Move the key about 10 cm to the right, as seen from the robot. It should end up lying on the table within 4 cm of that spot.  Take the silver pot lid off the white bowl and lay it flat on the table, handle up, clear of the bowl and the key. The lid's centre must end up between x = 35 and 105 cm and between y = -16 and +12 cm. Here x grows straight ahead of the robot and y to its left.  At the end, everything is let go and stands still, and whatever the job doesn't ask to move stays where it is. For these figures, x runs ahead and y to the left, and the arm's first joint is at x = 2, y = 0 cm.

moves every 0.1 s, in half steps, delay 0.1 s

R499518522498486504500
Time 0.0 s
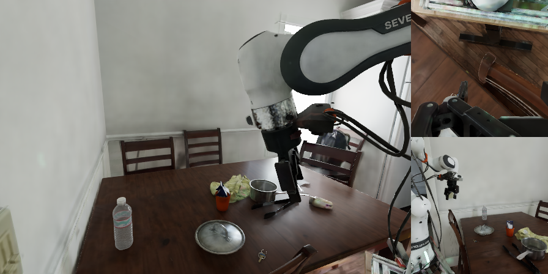C512 R554557360539592499456518412084e638471319

R501538542495472505500
R501556563493460509494
R503568575491454509494
R503554557491464507500
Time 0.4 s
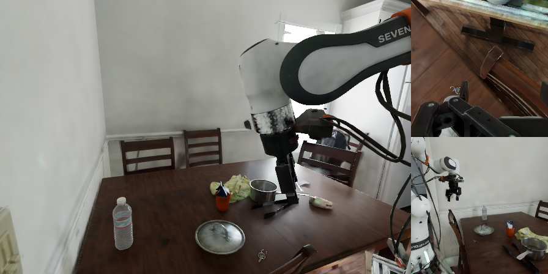C512 R554562365537593502466515407080e637471320

R502554555491462509500
R499554558491458511500
R499542546493464509500
R502548553493462509495
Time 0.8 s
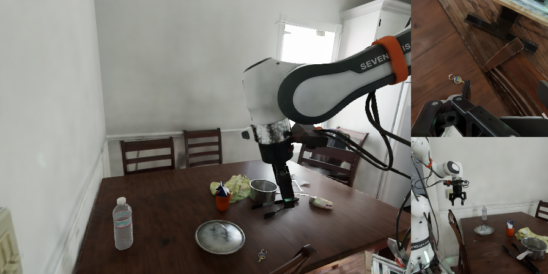C512 R555570374532595504483510402078e636470322

R499554556493458509495
R499544546493464507500
R500552550493462507500
R498556554491458509500
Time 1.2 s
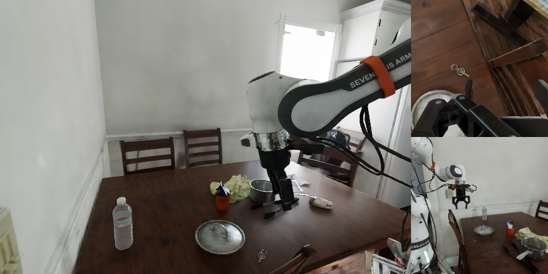C512 R555577382528596506500506400073e635470324

R497546544493464509500
R499554546493462509494
R498562548493458509494
R498550538495466507495
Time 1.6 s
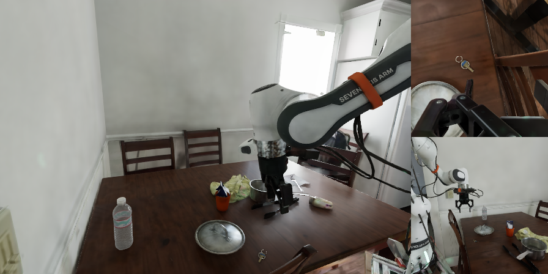C512 R555584389523597507518503402069e633469328

R499560540493462509500
R497566544491458509500
R496554536493464507500
R498564536493462507494
